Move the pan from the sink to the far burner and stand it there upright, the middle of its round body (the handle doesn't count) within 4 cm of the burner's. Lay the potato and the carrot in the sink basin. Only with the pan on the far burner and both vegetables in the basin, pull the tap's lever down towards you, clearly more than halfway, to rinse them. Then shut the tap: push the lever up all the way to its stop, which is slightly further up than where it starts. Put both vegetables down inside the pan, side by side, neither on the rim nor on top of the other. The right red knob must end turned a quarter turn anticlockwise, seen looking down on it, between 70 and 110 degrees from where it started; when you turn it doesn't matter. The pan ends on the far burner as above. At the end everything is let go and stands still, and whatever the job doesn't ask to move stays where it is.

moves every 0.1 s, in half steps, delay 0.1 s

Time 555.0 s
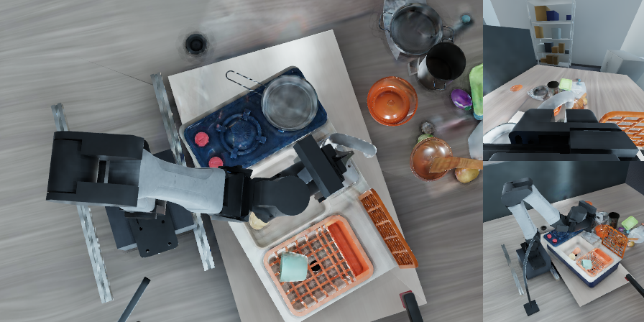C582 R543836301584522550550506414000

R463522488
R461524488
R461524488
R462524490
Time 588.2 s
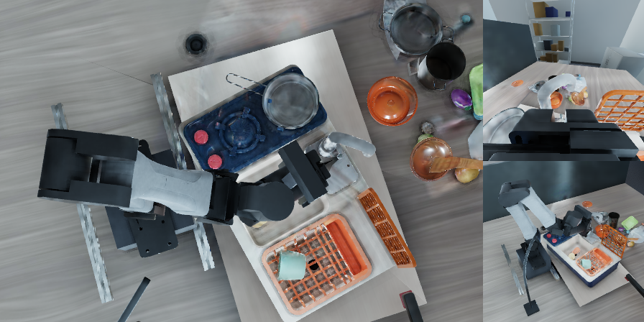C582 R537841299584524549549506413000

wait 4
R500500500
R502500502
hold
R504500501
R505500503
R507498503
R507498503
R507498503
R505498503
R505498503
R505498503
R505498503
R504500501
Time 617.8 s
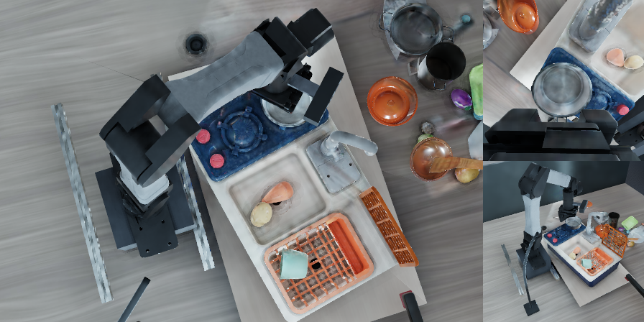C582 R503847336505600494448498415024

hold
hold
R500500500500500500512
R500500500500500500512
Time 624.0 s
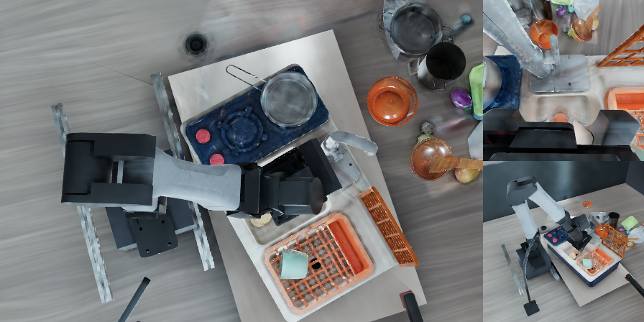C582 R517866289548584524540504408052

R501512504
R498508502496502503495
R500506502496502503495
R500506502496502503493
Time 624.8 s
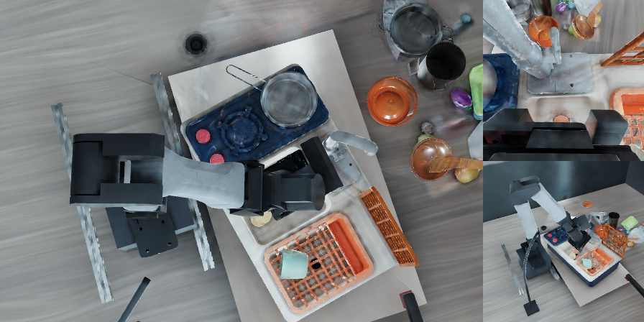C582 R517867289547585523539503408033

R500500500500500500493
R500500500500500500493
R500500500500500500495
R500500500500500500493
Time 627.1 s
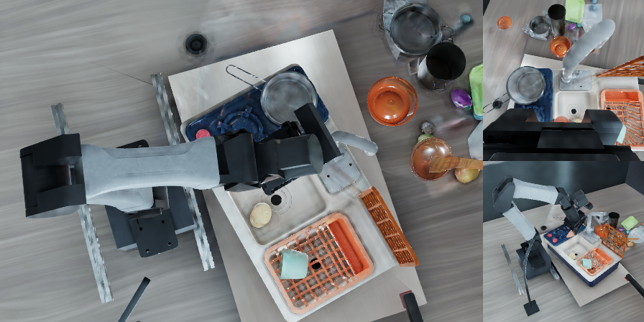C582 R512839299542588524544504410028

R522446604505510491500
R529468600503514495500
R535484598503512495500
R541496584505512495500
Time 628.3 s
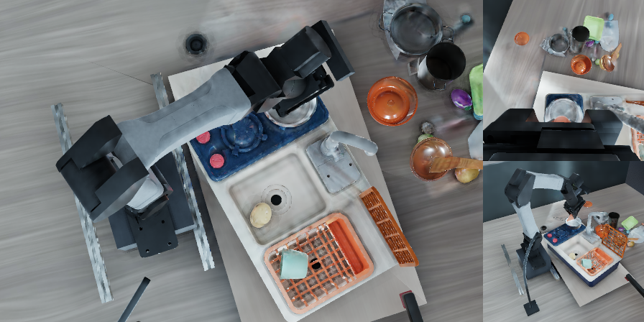C582 R518838327543587524542503409028

R514480510505500495500
R512482508503500495500
R507486507
R503494504
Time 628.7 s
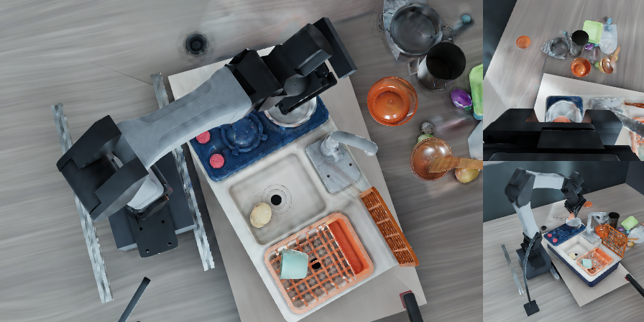C582 R519836328545586525542504409028

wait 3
R500506500
R500512502
R499526504
R497542505
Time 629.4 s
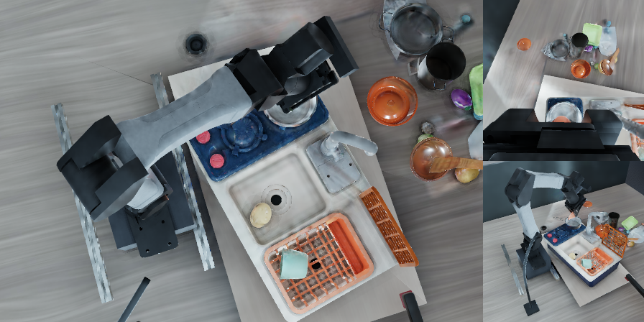C582 R521836330547584526542504410028

R490558500
R480572491493500509500
R478570488493500509500
R480560487493500507500
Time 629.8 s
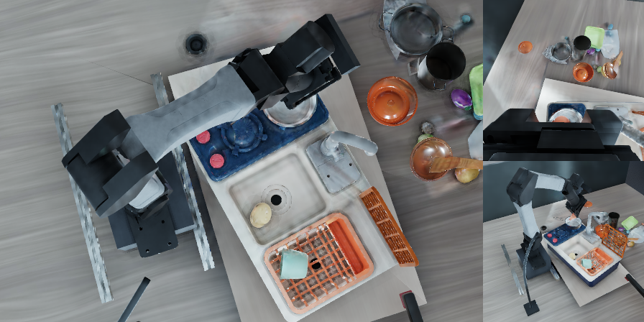C582 R522840332548583527543505410028

R480550487493500507500
R482546487493500507500
R481540485495500507500
R481534485495500507500
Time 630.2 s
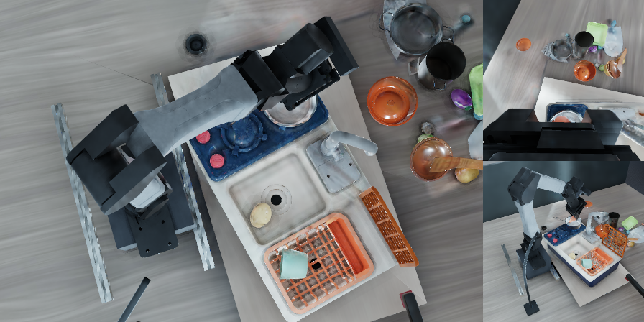C582 R522845332548583527543505410028

R481530485495500507500
R481528485495500507500
R481528485495500507500
R481528485495500507500
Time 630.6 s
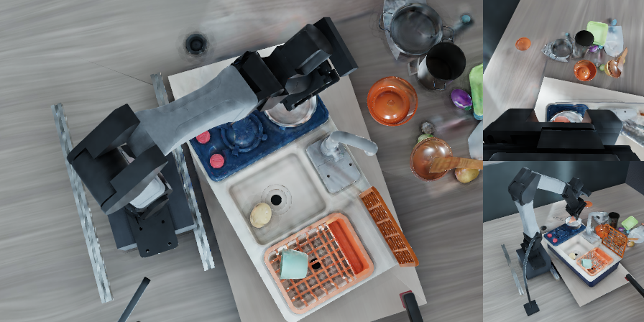C582 R522845332548584527543505410028

R484524487495500507500
R493512493
R497504496
hold
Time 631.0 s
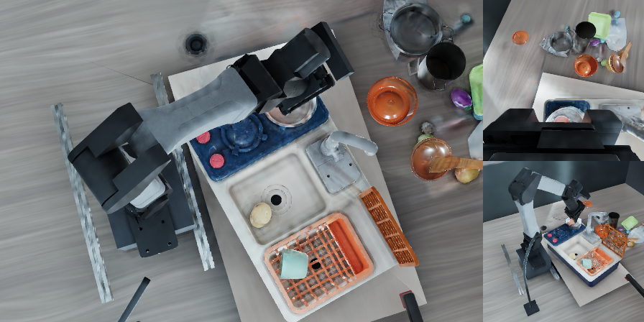C582 R520848331545585526543504410028

hold
hold
R497502496
R499502496500500500514
R499502496500500500510
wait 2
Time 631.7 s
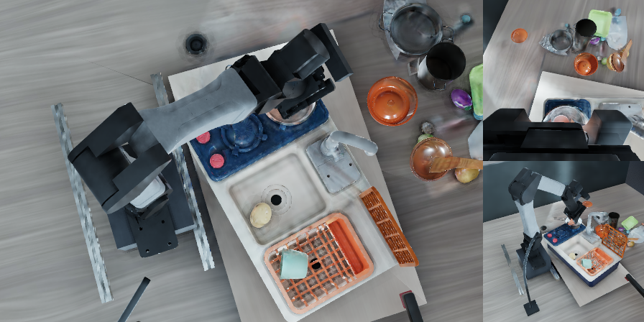C582 R519849330545586525543504410039

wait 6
R500492500
R500486500
R500468500
R502448500
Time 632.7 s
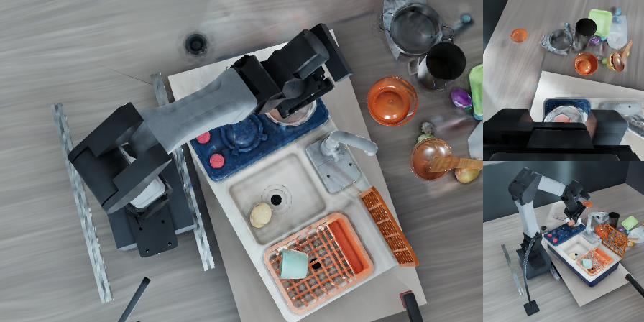C582 R518849329543587524543504410037

R509420503503500493500
R519396507508500488500
R511396482508498486500
R498408454507496491500
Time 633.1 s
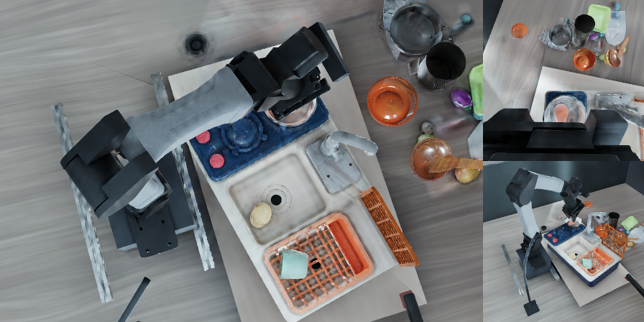C582 R516840326542588522543503410037

R484436420498490498512
R482458406495480505512
R480474396488468512505
R480482392483458519500
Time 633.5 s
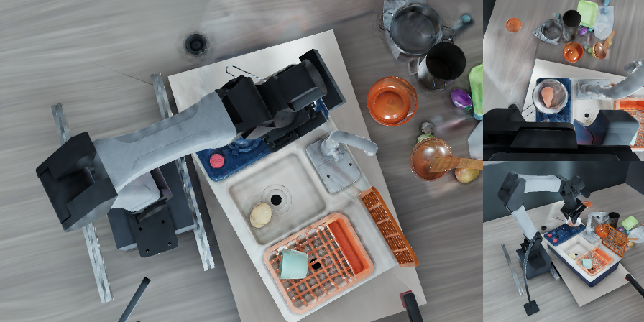C582 R511835311536591519543502410050

R480484386479450522500
R490482380479444522500
R495486387479446520500
R499490397479448518500
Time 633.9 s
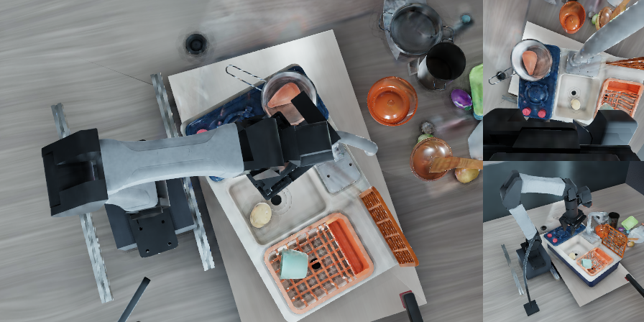C582 R502835288511599512560503420049

R509502421483456509500
R516514438487466504500
R520540462490476500500
R516566477492486501500
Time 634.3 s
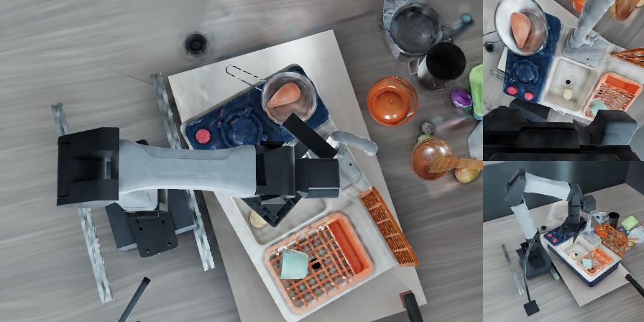C582 R503837279506599508572502430049

R504582487495492507500
R498586490495496507500
R499564492495498505500
R495544493495500507500
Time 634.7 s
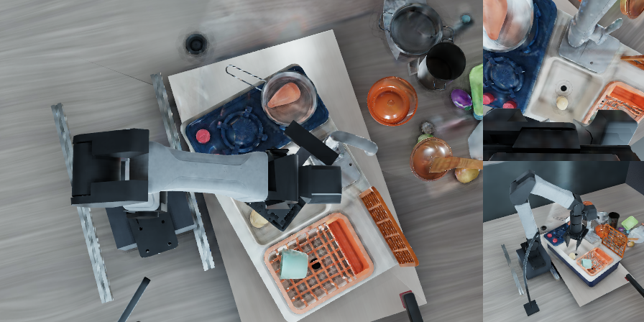C582 R506852278505600507575501434049

R499520492
R499508494
R499502494
R499502494
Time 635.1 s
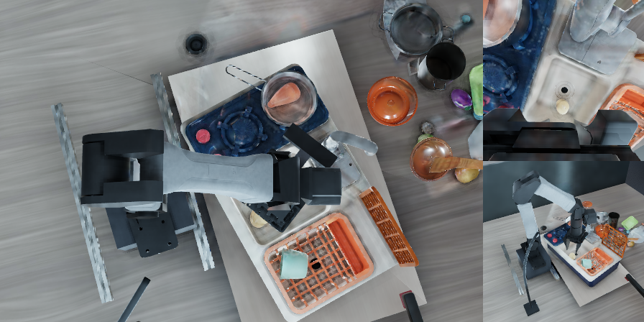C582 R505854277504600507575501434049

R499502494
R499502494
R499502496
hold
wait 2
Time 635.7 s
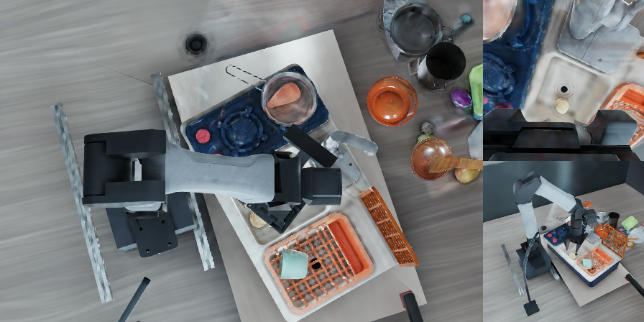C582 R505854277503600505575501434049

hold
R502506502502498498500
R502514502
R501530504504494499500
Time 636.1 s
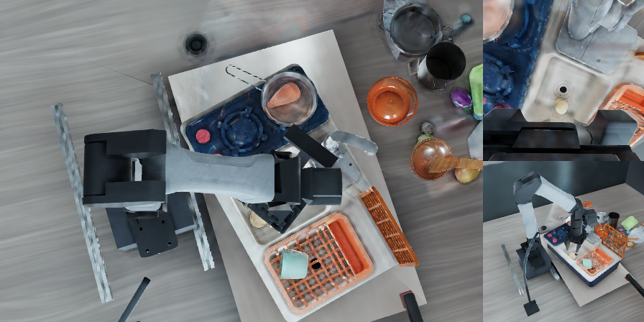C582 R506855277504600505575500434049

R497538505506492499500
R495536505506492501500
R495530505506494501500
R499526506506496501500
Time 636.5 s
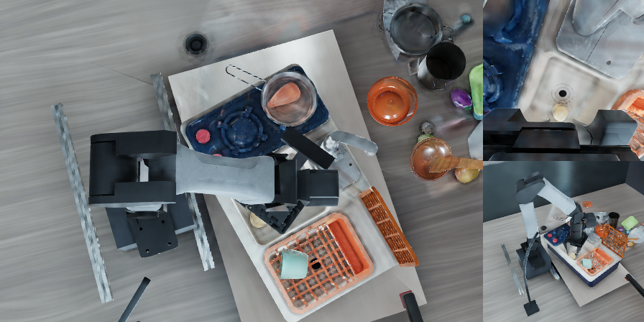C582 R506861276506600505577499436049

R497522507506498501500
R495520507506500501500
R497518507
R497514507
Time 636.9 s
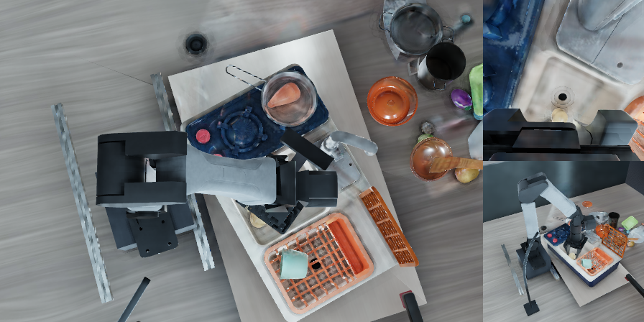C582 R506864276506600506578499437049

R497514507
R497514507
R497512507
R495508507
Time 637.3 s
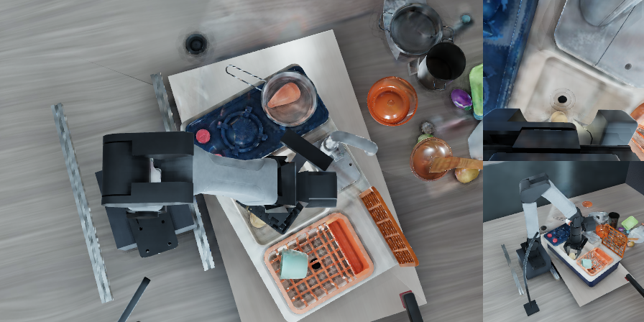C582 R506866276506600506578499437049

R497504507506500501495
R499502506506500501495
R499502508506500501493
R499502506506500501493
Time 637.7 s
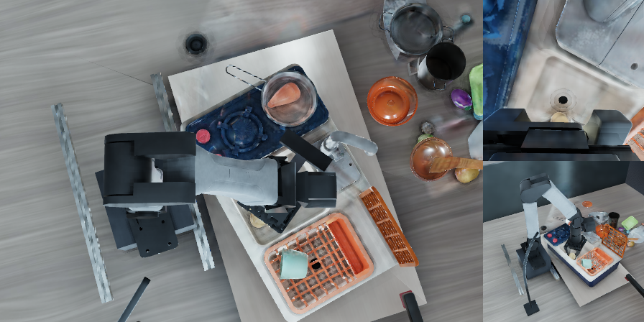C582 R506867277505600506578500437042

R501500506504500499495
R501500504502500500493
R500500502502500500493
R500500500500500500493
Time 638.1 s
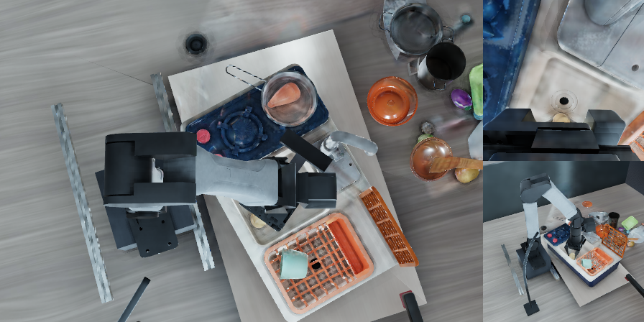C582 R506867277505600508578501437032

R500500500500500500493
R500500500500500500495
R500500500500500500493
R500500500500500500507
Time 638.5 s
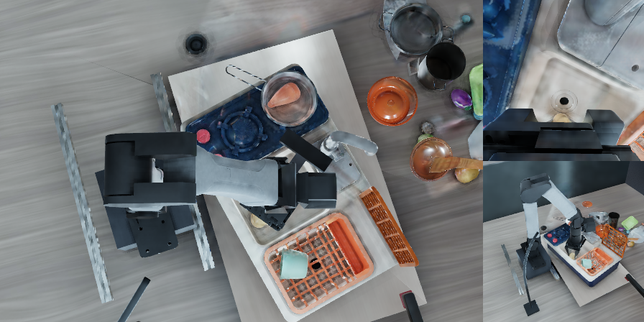C582 R506867277505600508578501437030

hold
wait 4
R500492500
R500486500
R500468500
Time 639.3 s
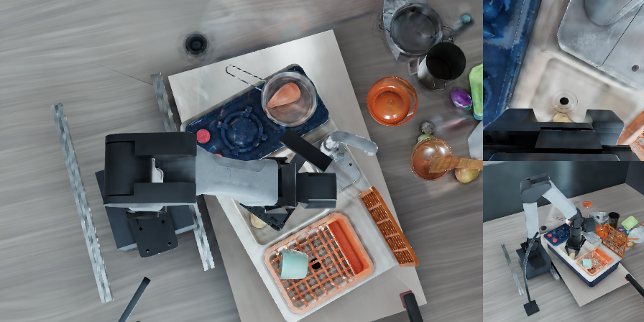C582 R506867277505600508578501437030

R504452499
R515418495500500490500
R523394492498500486500
R525378492498500486500
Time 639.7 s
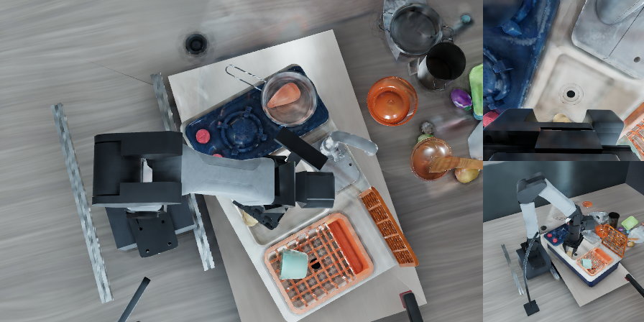C582 R502858278500600510577506437030

R525376492498500486500
R526376500495502485500
R526378508493504483500
R518402533487518482500
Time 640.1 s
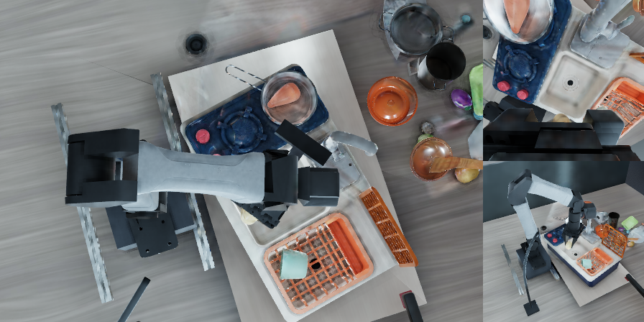C582 R502842277500600510577506437030

R512426559482532481500
R500450583475550482500
R491462593471564483500
R501470599468578479500
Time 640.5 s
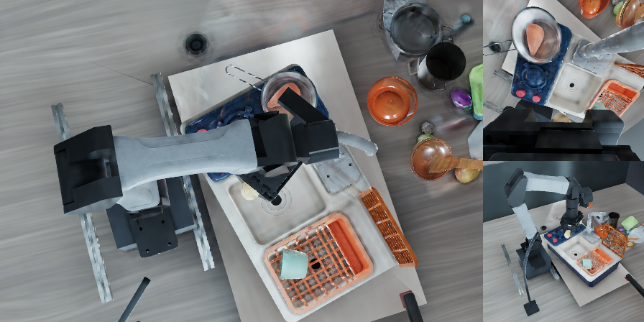C582 R502832289505600502572498430030

R511476602466586477500
R538484593466588477500
R560486587467586473500
R579494580469580471500
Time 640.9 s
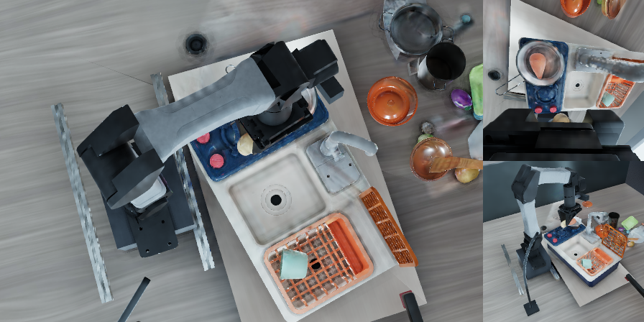C582 R502831306505598482545482413030

R586500577471572471500
R578512562477556473500
R565522548484542476500
R543518527489526482500
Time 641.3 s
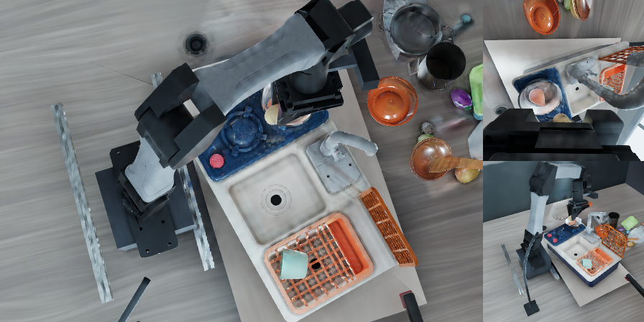C582 R514834318503594467514467407030

R529514517493514485500
R522504512496506487500
R518496511498502488500
R516494509496502490500
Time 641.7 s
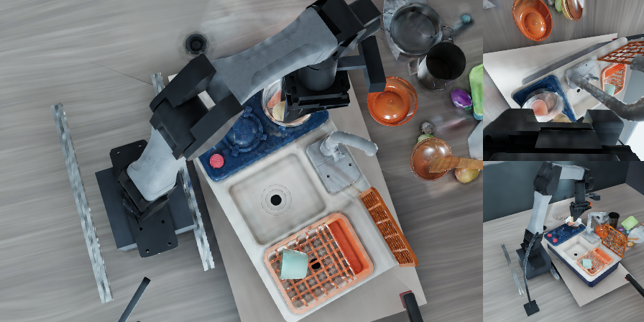C582 R516837319502593463505463407030

R516494509498500490500
R516494509498500490500
R516494509498500490500
R514494508499500492500
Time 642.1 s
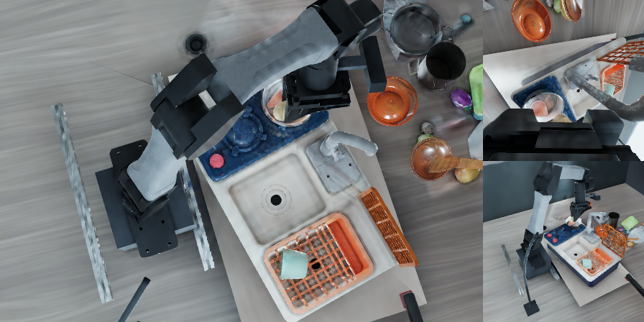C582 R517837320504593463504463407030

R507496507
R503498504
hold
hold
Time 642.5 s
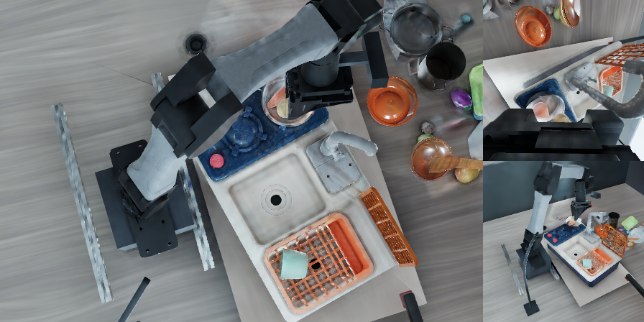C582 R518836320506592462503462408030

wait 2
R502506500
R502510500
R504520499
R504530499
R499534496
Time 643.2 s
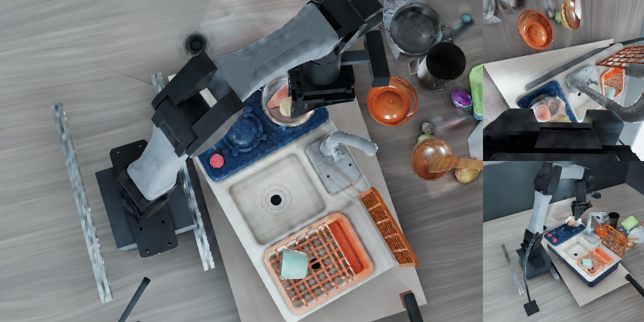C582 R520838322508593464502463407030

R494536489497498507500
R487532486495498507500
R485528482495498509500
R485522482495498509500
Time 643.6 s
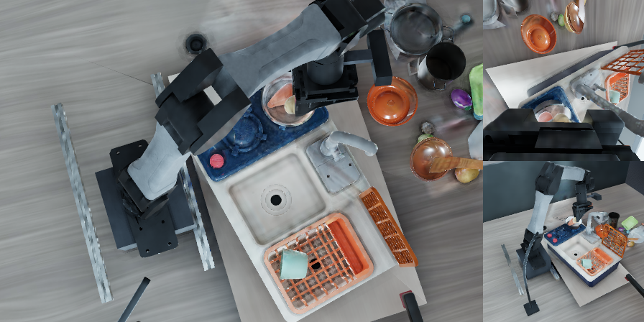C582 R522842323509593464502464407030

R485518482495498509500
R483516483495498509500
R483516483495498509500
R483516483495498509500
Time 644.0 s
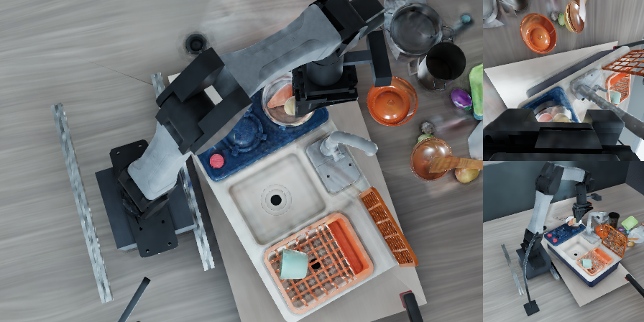C582 R522843323509593464502464407030

R483514485495498509500
R483514485495500509500
R488510490497500507500
R493506495
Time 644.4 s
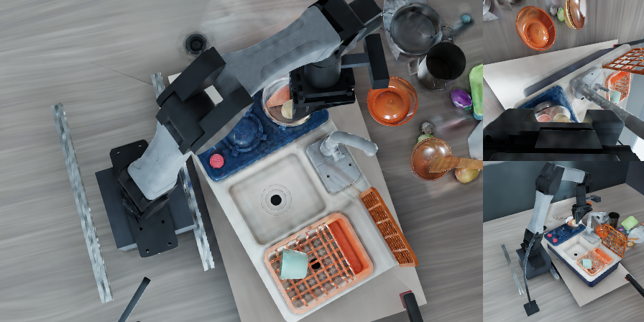C582 R520844321507592462503462408030

R496502499
hold
hold
hold
R498500500502500502514
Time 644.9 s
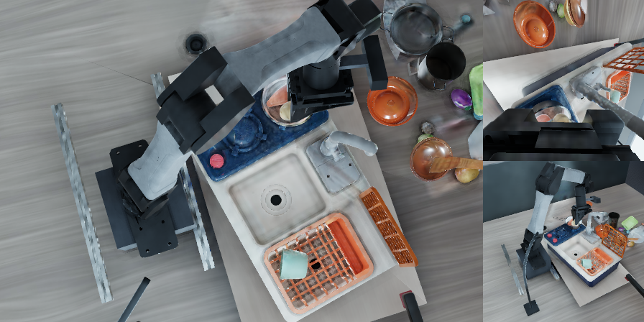C582 R520845321507592462504461408030

hold
hold
R500500500500500500493
R502500500500500498494
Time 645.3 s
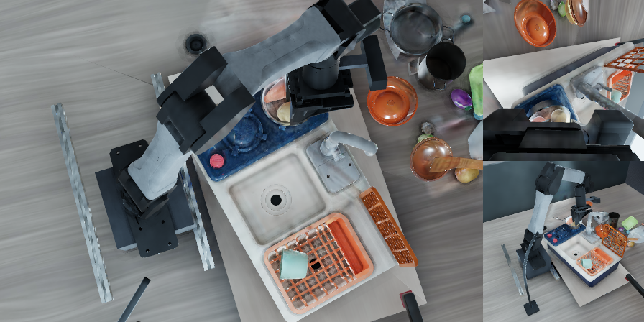C582 R519845321506592462505462408042

hold
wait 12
R500492500
R500486500
R497470505
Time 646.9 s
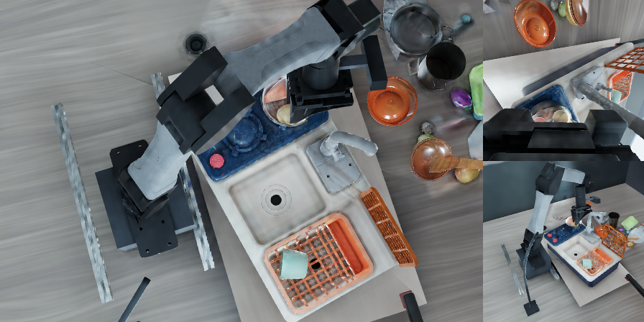C582 R519845321506592462505462408036

R495454507
R481438505510498496500
R468430501517496495500
R437440486528488497500
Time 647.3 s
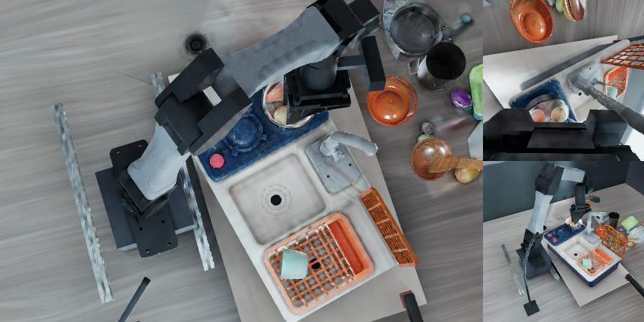C582 R517839320506593463504462407037

R410462471535482504500
R391484458542478511500
R389494454547474514500
R396508451545476515500
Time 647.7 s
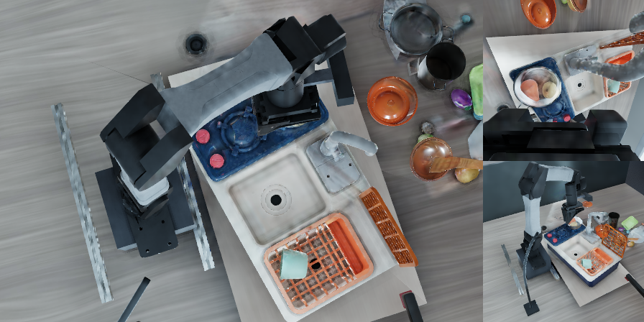C582 R500835311507598480513479403037

R407520455543474513500
R431534467532478511500
R453542476524482508500
R476536490515488506500
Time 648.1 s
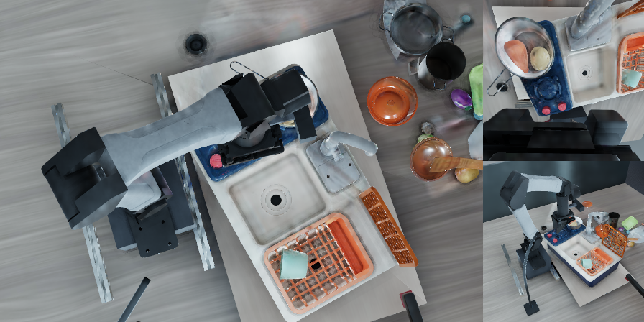C582 R489839303505600494520493402037

R485526494509492507500
R492512501509494503500
R496502503506498501500
R497498505506498501500
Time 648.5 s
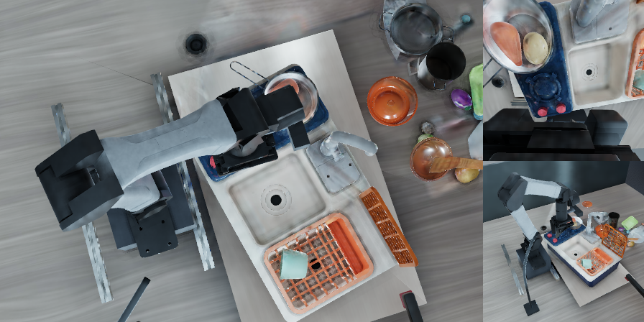C582 R487843301503600497524496403037

R499496506506500501500
R499496506506500501500
R499496506506500501500
R499496504
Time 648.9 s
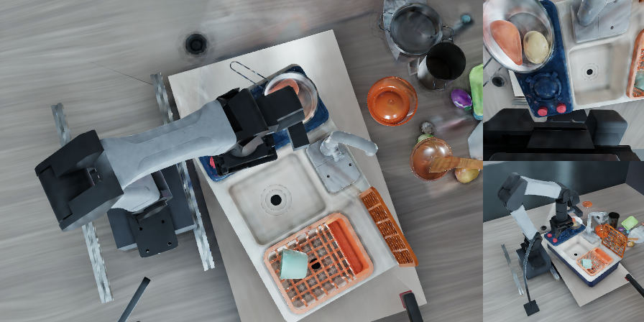C582 R487843301503600498525498403037

R499498504
hold
hold
hold
